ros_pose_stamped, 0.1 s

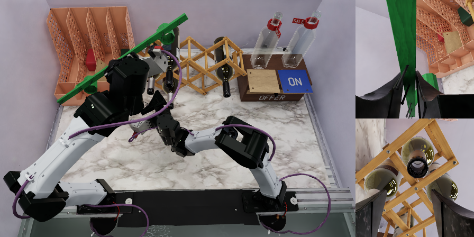R 371 114 140, 89 45 -9, 2 15 99, 61. L 301 211 419, 96 20 -18, -5 -52 -85, 16. Camera -170 42 941, 49 -1 -87, -1 -100 0
right_pose: {position: {x: 0.3706, y: 0.1139, z: 0.1395}, orientation: {x: 0.346, y: 0.653, z: 0.551, w: 0.388}}
right_gripper: {position: 0.0610}
left_pose: {position: {x: 0.3009, y: 0.2110, z: 0.4187}, orientation: {x: -0.699, y: 0.316, z: -0.520, w: 0.375}}
left_gripper: {position: 0.0162}

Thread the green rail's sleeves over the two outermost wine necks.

right_pose: {position: {x: 0.3759, y: 0.1196, z: 0.1492}, orientation: {x: 0.334, y: 0.645, z: 0.569, w: 0.386}}
right_gripper: {position: 0.0617}
left_pose: {position: {x: 0.3010, y: 0.2108, z: 0.4185}, orientation: {x: -0.699, y: 0.316, z: -0.520, w: 0.376}}
left_gripper: {position: 0.0000}
